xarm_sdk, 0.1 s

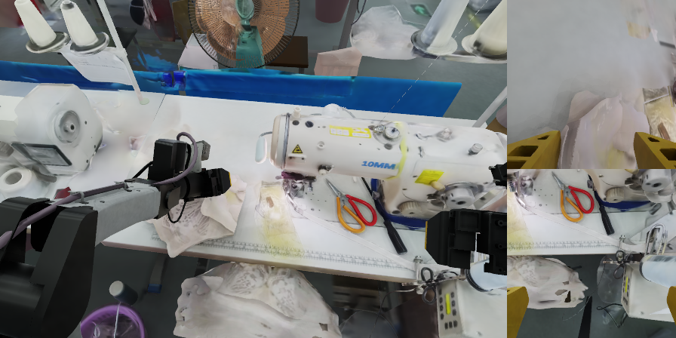R 274 -276 322, 49 -1 -87, -1 -100 1, 94. L 493 137 59, 62 -41 -67, -8 -88 47, 49. Camera 94 -8 670, 59 7 -80, 13 -99 0
right.set_servo_cartesian([273.6, -275.8, 321.7, 179.6, -29.7, -0.2])
right.set_gripper_position(850)
left.set_servo_cartesian([492.6, 137.3, 58.8, 144.7, -35.2, 17.2])
left.set_gripper_position(441)

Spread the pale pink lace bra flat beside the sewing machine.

right.set_servo_cartesian([273.7, -275.8, 321.9, 179.6, -29.7, -0.2])
left.set_servo_cartesian([508.8, 137.6, 43.7, 146.4, -35.7, 18.2])
left.set_gripper_position(416)
